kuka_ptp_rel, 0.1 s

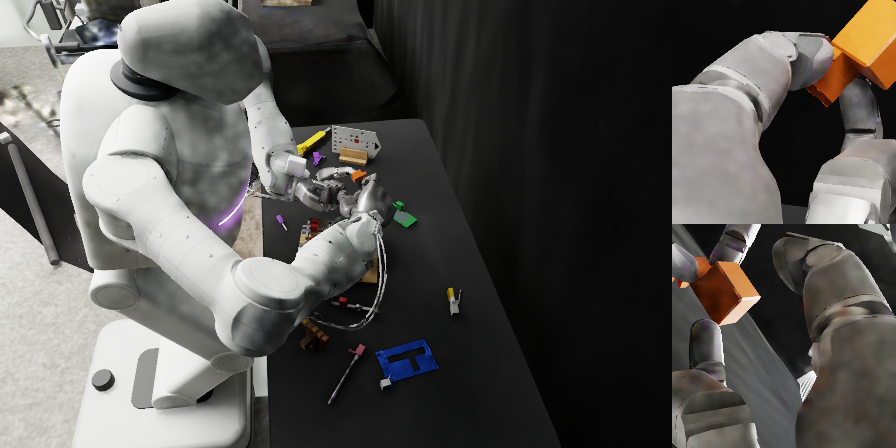R joints 100 -48 -31 101 -61 -22 19, 403 16 263, -19 84 -52, -93 -32 -18, 43, tips -50 -69 199, -47 -122 200, -24 -78 97, -5 -82 91, 16 -87 80. L joints 59 -42 -14 100 70 43 18, 422 79 246, 75 -14 65, 20 -89 -42, 11, tips -41 85 192, -42 106 194, -25 77 99, -5 79 94, 14 83 85. Camera 259 -829 1058, 8 68 -73, 99 -12 0

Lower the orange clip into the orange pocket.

R: PTP_REL {A1 0.03, A2 0.63, A3 0.15, A4 0.06, A5 -0.13, A6 -0.66, A7 -0.96}
R: GRIP(38.4)
R: SET_thumb({thumb_x 0.7, thumb_y -1.3, thumb_z -0.3})
L: GRIP(0.0)
